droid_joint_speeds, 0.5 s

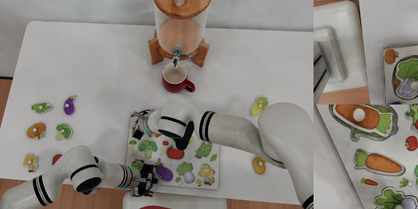R joints 78 122 -156 -46 74 38 -175, 322 124 26, 15 36 -92, -92 39 0, 18. L joints -18 -98 145 102 -48 -60 -137, 149 70 16, -7 -39 -92, 98 -18 1, 0. Camera 156 18 836, 28 5 -96, 0 -100 -5

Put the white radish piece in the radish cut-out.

[-0.01, -0.02, -0.04, -0.08, -0.06, 0.00, 0.11, 0.71, 0.00, 0.00, 0.00, 0.00, 0.00, 0.00, 0.00, 1.00]
